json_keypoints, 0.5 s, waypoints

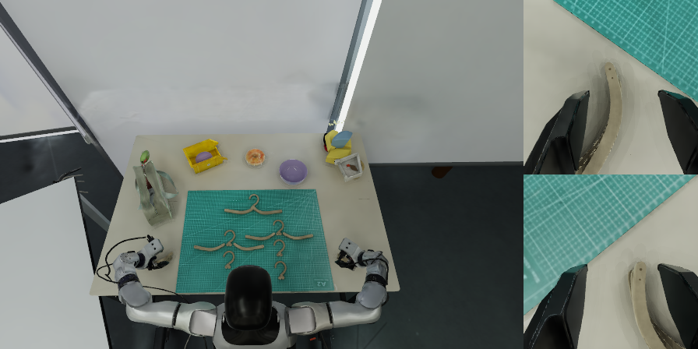R 242 -331 61, 34 49 -80, 81 -59 -2, 51. L 246 355 59, 34 -48 -81, -81 -58 1, 51. Camera -107 -23 1179, 55 -1 -84, -1 -100 0
{"right": {"points": [201.5, -390.2, 157.3, 213.1, -310.5, 61.6, 270.3, -352.3, 59.9]}, "left": {"points": [205.4, 412.2, 156.5, 216.6, 334.0, 59.4, 274.6, 375.4, 58.9]}}

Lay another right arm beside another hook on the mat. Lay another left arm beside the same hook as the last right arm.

{"right": {"points": [196.4, -415.8, 162.5, 209.3, -338.2, 65.0, 266.3, -381.5, 64.4]}, "left": {"points": [200.8, 423.3, 158.8, 214.2, 345.6, 61.4, 271.5, 389.2, 61.1]}}
